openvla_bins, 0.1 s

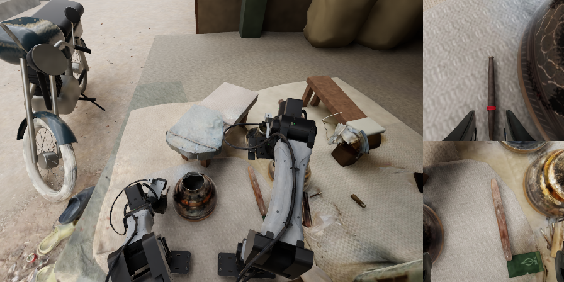R 186 43 624, 2 26 97, 100 4 -3, 98. L -217 244 814, 16 -2 99, 97 18 -15, 24. Camera 802, 1 -67 -74

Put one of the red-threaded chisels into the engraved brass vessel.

128 128 128 128 128 128 255 128 130 130 128 128 128 62
